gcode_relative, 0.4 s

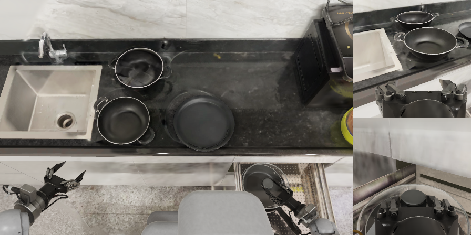R 312 -365 217, 72 60 -34, 64 -77 0, 54. L 298 441 535, 76 -31 -58, -37 -93 1, 88. Camera 25 33 1555, 43 2 -90, 1 -100 -2

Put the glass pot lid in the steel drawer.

T1 G91 G1 X5.9 Y6.3 Z-23.7 A0.0 B0.0 C0.0 S12.1
